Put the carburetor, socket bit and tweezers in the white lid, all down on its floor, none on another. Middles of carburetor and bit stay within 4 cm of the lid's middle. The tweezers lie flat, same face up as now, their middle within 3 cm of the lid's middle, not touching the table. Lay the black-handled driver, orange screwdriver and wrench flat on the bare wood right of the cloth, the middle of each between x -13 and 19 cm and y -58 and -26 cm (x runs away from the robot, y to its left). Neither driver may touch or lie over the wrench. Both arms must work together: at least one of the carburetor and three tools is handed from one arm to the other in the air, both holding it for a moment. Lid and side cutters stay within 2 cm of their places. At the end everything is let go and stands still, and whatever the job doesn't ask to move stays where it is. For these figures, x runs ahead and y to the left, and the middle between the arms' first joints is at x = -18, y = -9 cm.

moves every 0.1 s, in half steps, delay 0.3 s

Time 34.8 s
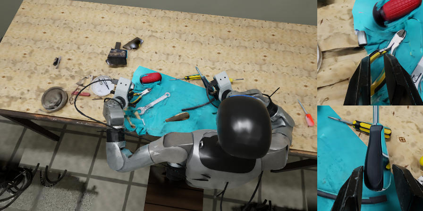C567 R561696351465565567589503545032e615673301 L476697346532567568591499459013e470669272

R615472471509510503490 L534554474495548507500
R598472480509508503490 L512534488497524505500
R595470486510510498490e505476422 L503518491498510502500
R605474483510512496490e496484426 L495506497
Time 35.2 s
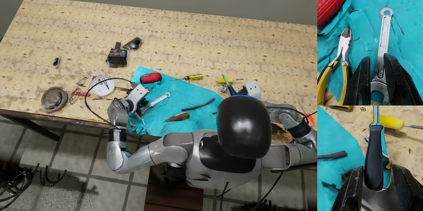C567 R589696340469567568593506536032e630667276 L492704339559568544560500420013e470668272

R622478478507514495490 L496500501
R645482470503516491490 L494500501
R657478466503516491490 L494500501
R666490460500518490490 L496500501
